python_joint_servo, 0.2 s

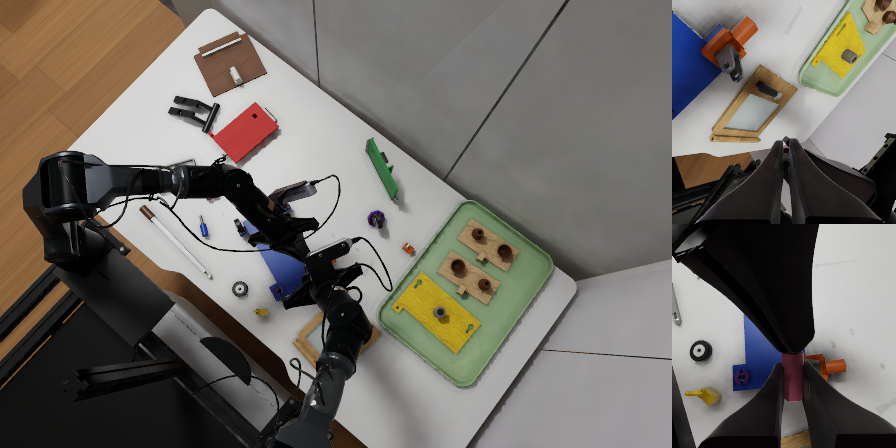R joints 15 88 -45 48 41 -82, 271 -115 159, 16 58 -80, 90 -42 -12, 13. L joints -39 114 -76 -58 42 -34, 286 -83 169, -2 -73 -68, 58 -57 58, 5. Camera 204 -239 1191, 16 14 -98, 64 -77 0
right.servo_j([0.255, 1.532, -0.793, 0.834, 0.716, -1.424])
right.gripper.move(0.013)
left.servo_j([-0.679, 1.982, -1.321, -1.017, 0.728, -0.592])
left.gripper.move(0.005)

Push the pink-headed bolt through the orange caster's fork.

right.servo_j([0.257, 1.535, -0.790, 0.829, 0.712, -1.412])
right.gripper.move(0.000)
left.servo_j([-0.679, 1.981, -1.324, -1.014, 0.730, -0.597])
left.gripper.move(0.020)
